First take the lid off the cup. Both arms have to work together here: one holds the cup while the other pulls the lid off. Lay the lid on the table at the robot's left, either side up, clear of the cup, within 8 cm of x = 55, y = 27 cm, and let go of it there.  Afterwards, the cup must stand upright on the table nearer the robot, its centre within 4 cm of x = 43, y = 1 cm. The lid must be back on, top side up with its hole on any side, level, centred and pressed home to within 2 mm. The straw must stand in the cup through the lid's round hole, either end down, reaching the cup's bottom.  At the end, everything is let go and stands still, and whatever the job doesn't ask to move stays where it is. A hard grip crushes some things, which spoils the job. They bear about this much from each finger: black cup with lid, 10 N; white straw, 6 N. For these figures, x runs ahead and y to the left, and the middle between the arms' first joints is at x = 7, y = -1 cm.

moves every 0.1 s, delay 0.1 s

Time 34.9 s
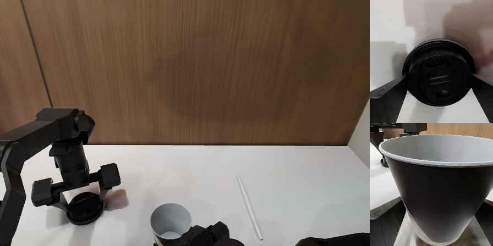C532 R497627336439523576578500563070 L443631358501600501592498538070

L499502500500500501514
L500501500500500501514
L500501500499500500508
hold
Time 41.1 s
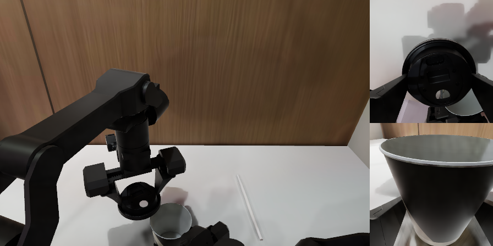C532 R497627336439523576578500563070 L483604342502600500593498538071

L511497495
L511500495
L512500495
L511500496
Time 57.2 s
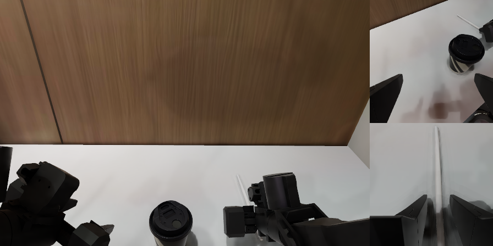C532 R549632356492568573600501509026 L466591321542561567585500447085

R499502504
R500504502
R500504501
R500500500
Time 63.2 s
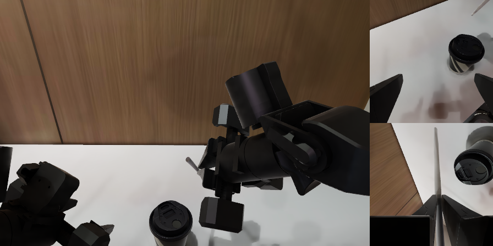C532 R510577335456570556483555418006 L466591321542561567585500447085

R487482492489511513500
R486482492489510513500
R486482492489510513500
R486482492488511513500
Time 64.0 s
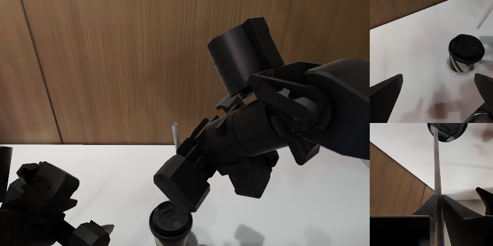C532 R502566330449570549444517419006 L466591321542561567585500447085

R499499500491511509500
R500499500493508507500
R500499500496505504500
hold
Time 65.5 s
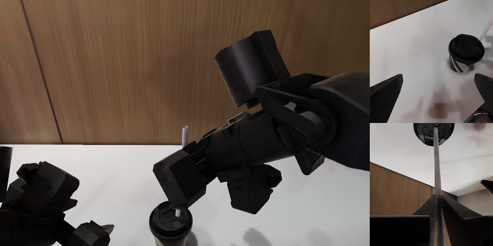C532 R503569329448570549431499428006 L466591321542561567585500447085

R500511499
R500510500
R500510500
R500510500
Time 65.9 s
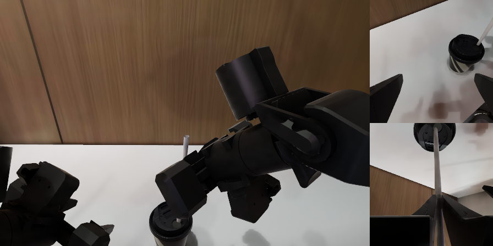C532 R504574329448570549431499428006 L466591321542561567585500447085

R500511501
R499511500
R499513500
R499514500
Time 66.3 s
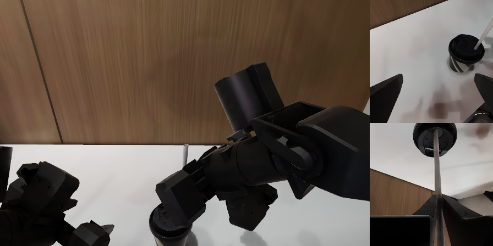C532 R504578329448570549431499428006 L466591321542561567585500447085

R499515500
R499511500
R500511500
R500512500
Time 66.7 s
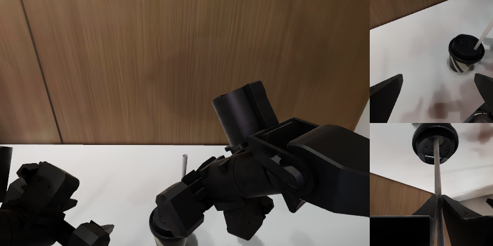C532 R504583330448570549431499428006 L466591321542561567585500447085

R500515500
R500511500
R500510499
R499510500
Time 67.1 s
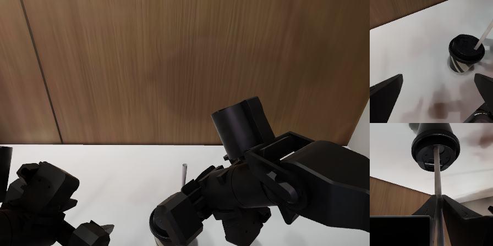C532 R504588330448570549431499428006 L466591321542561567585500447085

R500511500
R500510500
R500510500
R499505500
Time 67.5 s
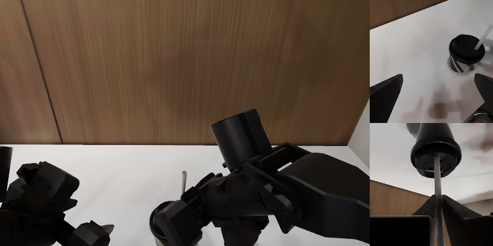C532 R504592330448570549431499428006 L466591321542561567585500447085

R500505500
R500506500
R500507500
R499506500
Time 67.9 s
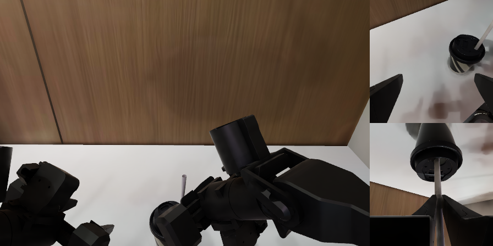C532 R504594330448570549431499428006 L466591321542561567585500447085

R499505500
R499506500
R500506499
R500505500
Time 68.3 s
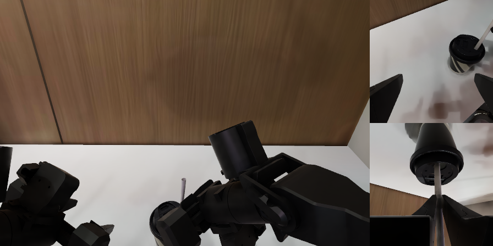C532 R504596330448570549431499428006 L466591321542561567585500447085

R500505500
R500505500
R499505499
R499504500
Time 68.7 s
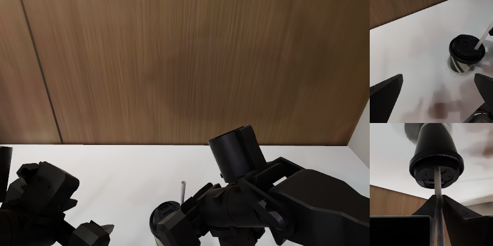C532 R504598330448570549431499428006 L466591321542561567585500447085

R500505500
R500505499
R500504499
R500503500
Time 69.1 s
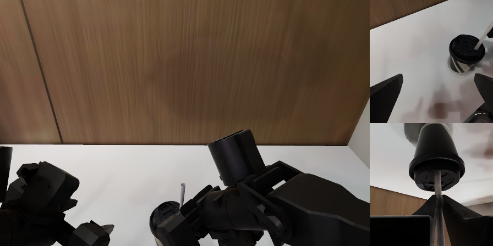C532 R503599330448570549431500428006 L466591321542561567585500447085

R501502500
hold
R500502499
R500502499
R500502499
R500502499
R500503499
R501502499
hold
R501502500
R500502499
R500502499
R500502499
R501502500
R500502499
R500502499
R500502499
R500502499
hold
R500502499
hold
R500502500
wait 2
R500501499500500500535
R500502499499500500535
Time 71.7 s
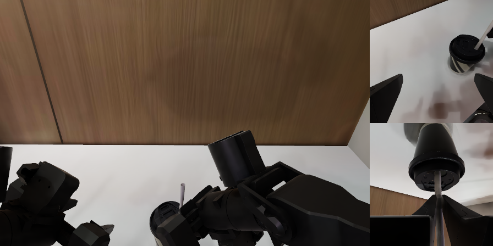C532 R503599330448570549431499427013 L466591321542561567585500447085

R500499501500500500521
R500497501
R499497501
R499498501
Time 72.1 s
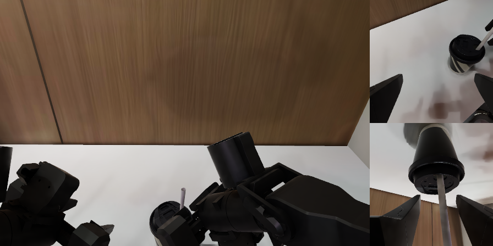C532 R504600329448571548431499427041 L466591321542561567585500447085

R503495497
R507491493
R512486488
R516483485
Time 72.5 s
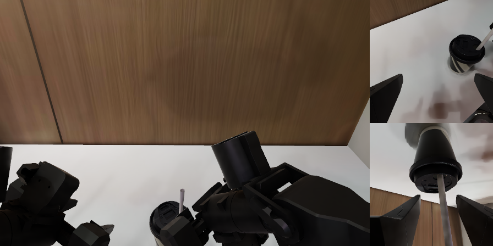C532 R506597327448571548431499428041 L466591321542561567585500447085

R518481483
R519482483
R514485486
R510489490
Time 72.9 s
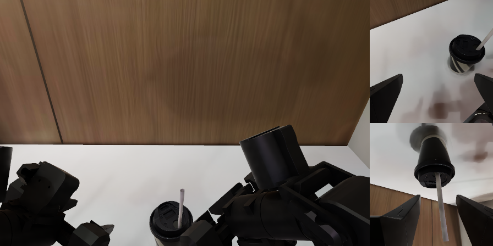C532 R513591321448571548431499428041 L466591321542561567585500447085

R505493495
R502497499
hold
R499498501
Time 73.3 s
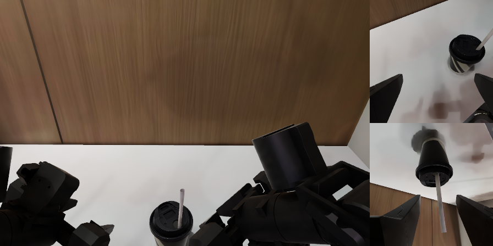C532 R515590319448571548431499428041 L466591321542561567585500447085

R498498500
R500498500
hold
R499498501
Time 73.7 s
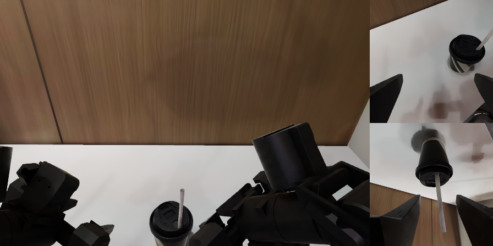C532 R515590319448571548431499427041 L466591321542561567585500447085

R499497500
R499498500
R500498501
R500497501
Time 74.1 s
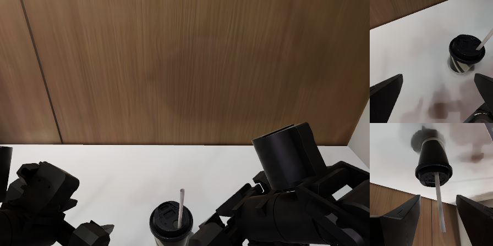C532 R515590319448571548431499427041 L466591321542561567585500447085

hold
R500498500
R500498501
hold
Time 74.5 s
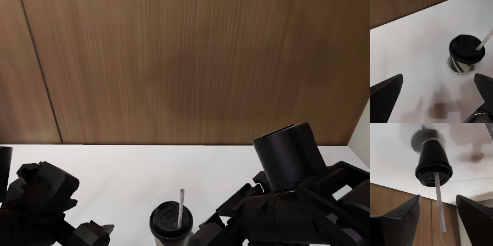C532 R515590319448571548431499427041 L466591321542561567585500447085

hold
R499498500
R499498500
R500498501
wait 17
done
